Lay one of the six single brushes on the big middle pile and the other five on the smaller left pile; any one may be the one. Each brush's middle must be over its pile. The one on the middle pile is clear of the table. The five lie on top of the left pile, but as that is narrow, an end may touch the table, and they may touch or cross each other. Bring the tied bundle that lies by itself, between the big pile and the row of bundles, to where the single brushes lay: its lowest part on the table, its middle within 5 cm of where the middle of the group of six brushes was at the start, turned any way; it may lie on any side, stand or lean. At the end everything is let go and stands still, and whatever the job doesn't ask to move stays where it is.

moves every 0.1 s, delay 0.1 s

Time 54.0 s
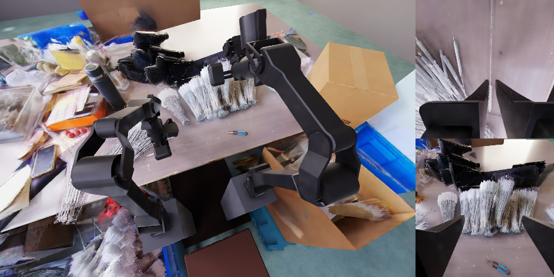C558 R519582373477561576595498531086 L449647330499600497538498407009

hold
L501508501
L502515501
L501516500
L500513500
L500508501
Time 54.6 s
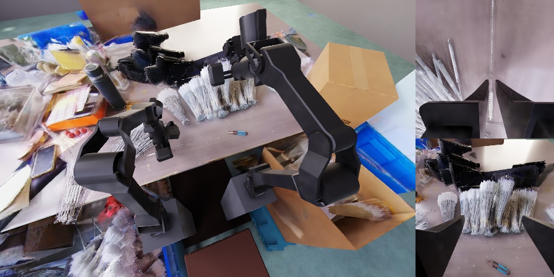C558 R519582373477561576595498531086 L450652330499600498537498407009

L500506499
L500502500500500500490
L500501499499500500490
hold
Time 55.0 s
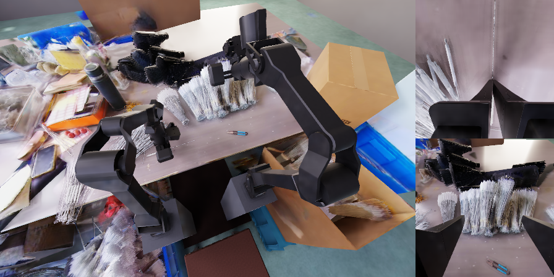C558 R519582373477561576595498531086 L450654330499600498537498407000

hold
hold
L500495500
L500488500
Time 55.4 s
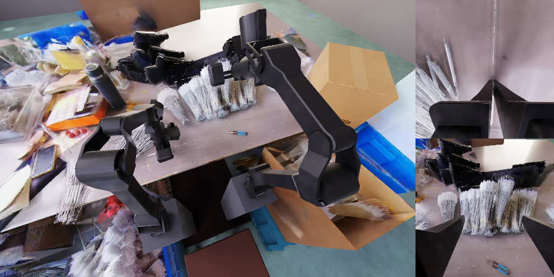C558 R519582373477561576595498531086 L450654330499600497537498407000

L500479500
L500473500
L500482500
L500494500
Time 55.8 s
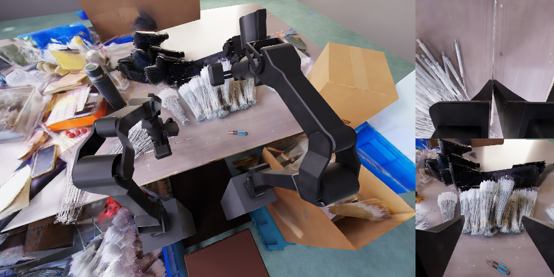C558 R519582373477561576595498531086 L450646330499600497537498407000

hold
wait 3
L490484501501494499500
L480469502501489499500
L459471507502478498500
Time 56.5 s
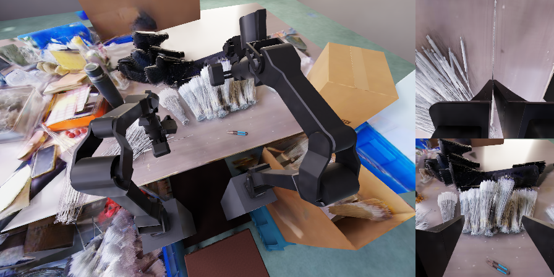C558 R519582373477561576595498531086 L447641331499600498541498409000

L443481510503470496500
L433497511503465496500
L434507511503465496500
L455520508502478497500
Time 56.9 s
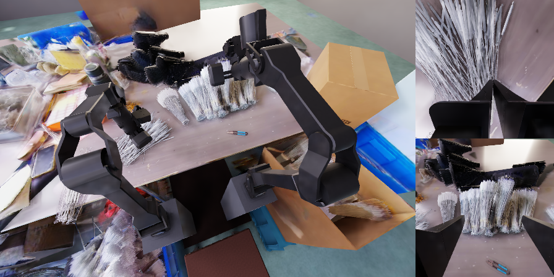C558 R519582373477561576595498531086 L425636334504600502575498434000

L473526505502490499500
L491518502
L498506500
hold
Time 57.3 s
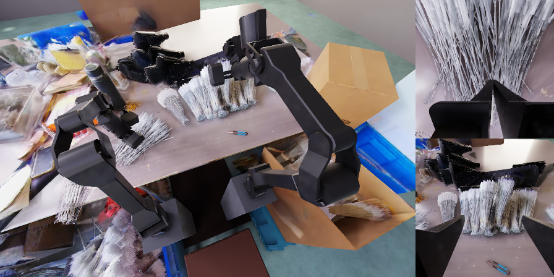C558 R519582373477561576595498531086 L414644336505600504584498446000

hold
hold
hold
L500497500500500500514
L500496500500500500511
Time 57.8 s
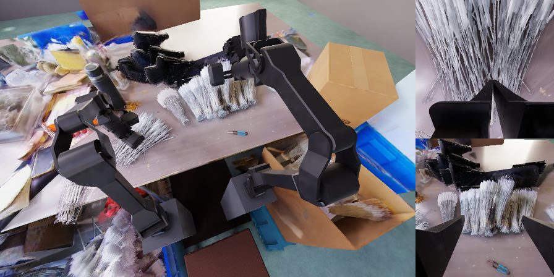C558 R519582373477561576595498531086 L415643335505600504584498446001

L508482509501497500513
L516471518502494500500
L530472533506480500522
L539481541509468500522
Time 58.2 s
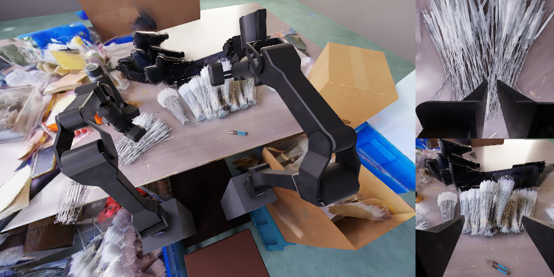C558 R519582373477561576595498531086 L419636341504600507587500452019

L544490548511462500530
L544495549511462500518
L544498549511462500531
L543499548511462500518
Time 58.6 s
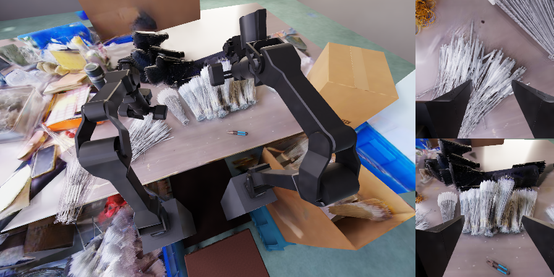C558 R519582373477561576595498531086 L436632360495598521600505501061

L543503548511462500520
L543507548511462500508
L535511539508473500506
L527512530505483500500
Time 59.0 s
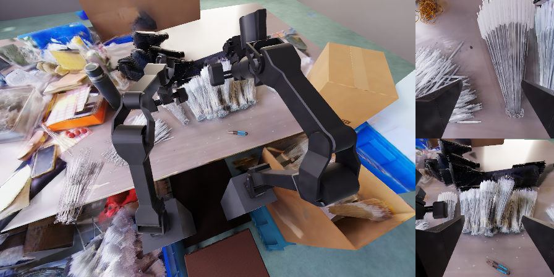C558 R519582373477561576595498531086 L453634379480594529586503551086

L512507515502493501500
L504503505
hold
hold
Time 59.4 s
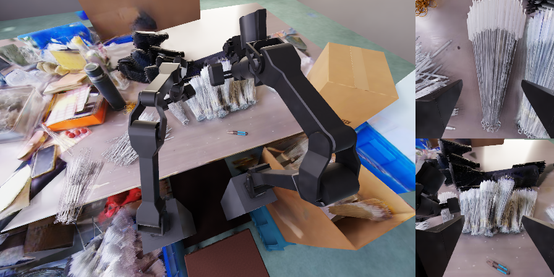C558 R519582373477561576595498531086 L458637385476592529581502559086

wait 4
L499515505497504498500
L499530511495508496500
L497535512496506497500
L496531510
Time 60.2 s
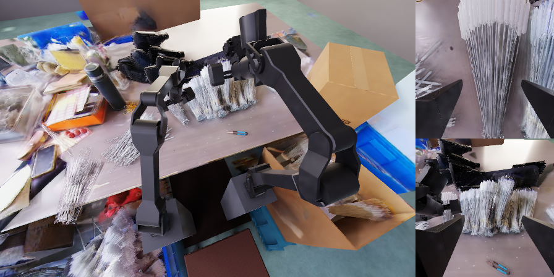C558 R519582373477561576595498531086 L457644387480594527584502554086

L498515507501500500481
L499505502500500500481
L500499500500500500475
L500499500500500500481
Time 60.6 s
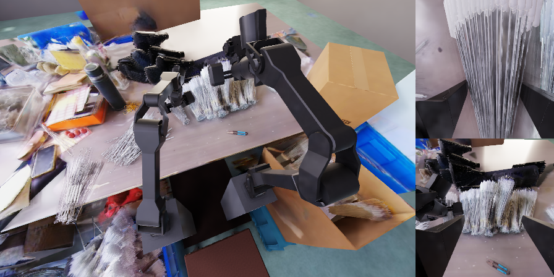C558 R519582373477561576595498531086 L456650389481595526585502553066

L501499500500500500472
L500500500500500500476
L501489499500500500461
L501478498500500500461
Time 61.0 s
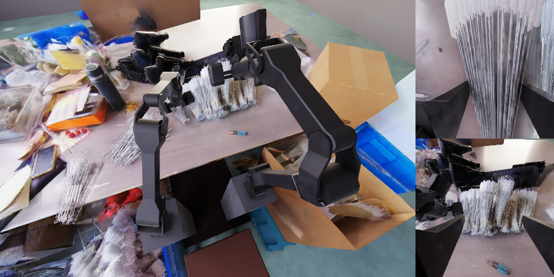C558 R519582373477561576595498531086 L456650389481595526585503553060

L503468497501500500460
L503462497
L502475498
L500490500
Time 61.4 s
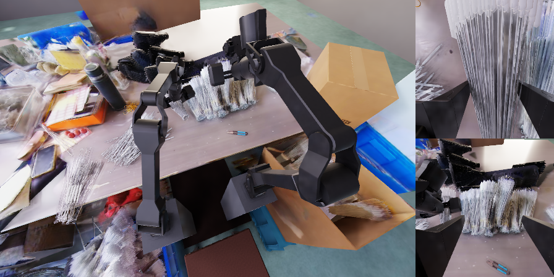C558 R519582373477561576595498531086 L457639388481595526585502553060

hold
hold
hold
L500498500
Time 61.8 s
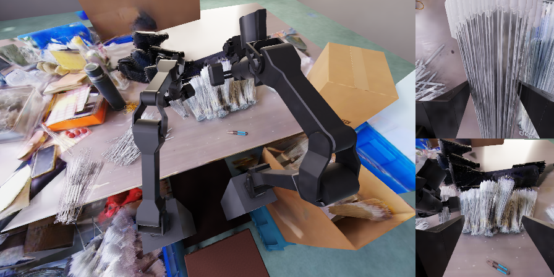C558 R519582373477561576595498531086 L457638388481595526585502553060

hold
L500496483
L500494467
L499494453500508500490
L498495446500516500490
L499498446500529500490
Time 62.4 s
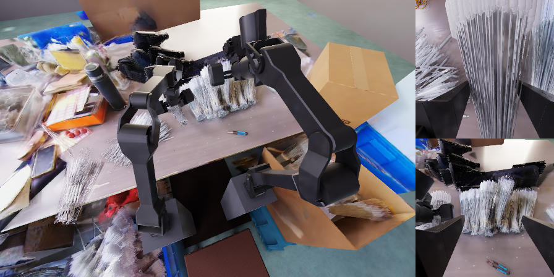C558 R519582373477561576595498531086 L457635374483595528588502548060

L500499449500538500490
L500502451500542500490
L500504451500543500490
L500505450500543500490
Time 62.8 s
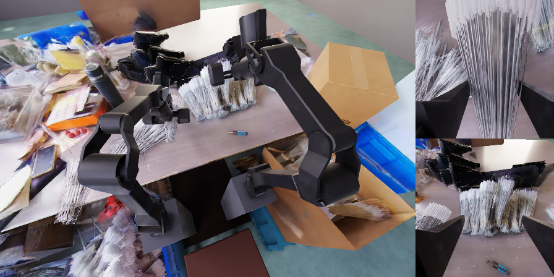C558 R519582373477561576595498531086 L457635353500595532600501499060

L501505450500543500490
L500505451500543500490
L500506450500542500490
L500519455500531500490
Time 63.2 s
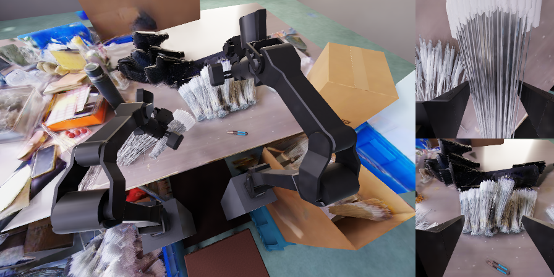C558 R519582373477561576595498531086 L457636334519595526582499443060

L500531460500520499490
L501534477500508499490
L501531491
L501518499
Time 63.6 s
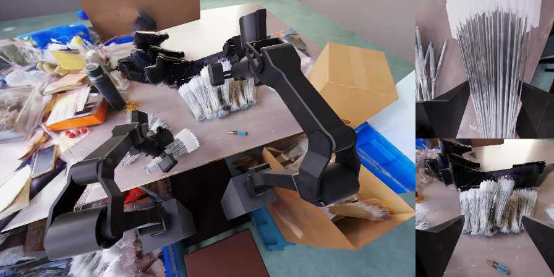C558 R519582373477561576595498531086 L457647321526594521565499424060

L500507499
hold
hold
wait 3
L501500499499500500514
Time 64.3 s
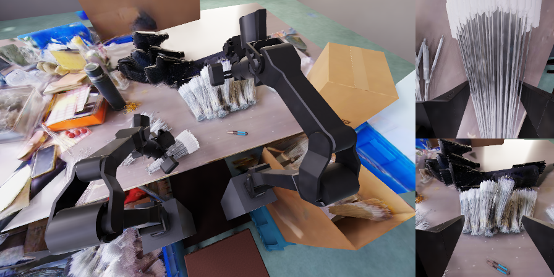C558 R519582373477561576595498531086 L457649321526594521565499424060

L500500499500500500507
L500500500500500500520
L501500500500501500511
L496485497500500500513
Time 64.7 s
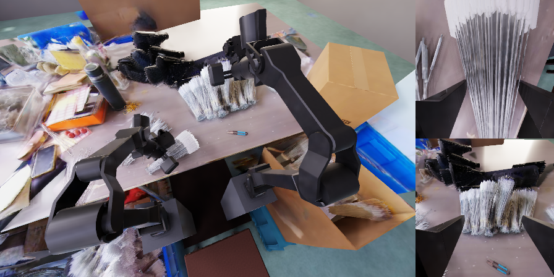C558 R519582373477561576595498531086 L457649321526594521565499424076

L491472493
L486456489
L485448486
L487451488
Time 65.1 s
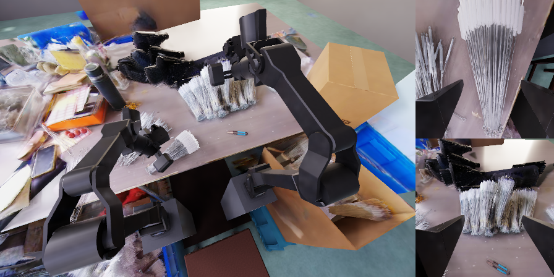C558 R519582373477561576595498531086 L454637318526594521566499425084

L489461488
L494479495
L498493498
hold
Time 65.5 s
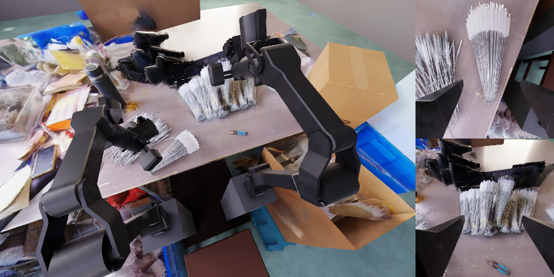C558 R519582373477561576595498531086 L450624314526594521565499424084

hold
hold
hold
hold
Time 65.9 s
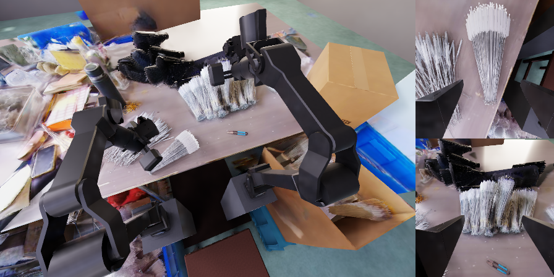C558 R519582373477561576595498531086 L450624315526594521565499424084

hold
hold
hold
hold
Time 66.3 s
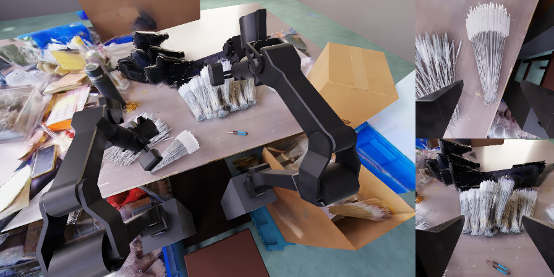C558 R519582373477561576595498531086 L450624315526594521565499424084

hold
hold
hold
hold
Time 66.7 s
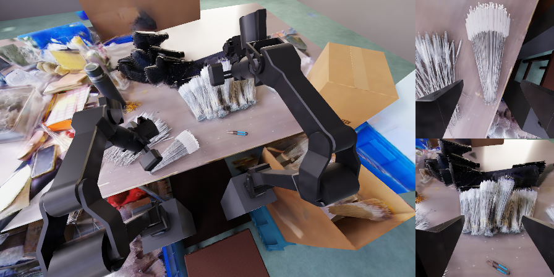C558 R519582373477561576595498531086 L450624314526594521565499424084

done
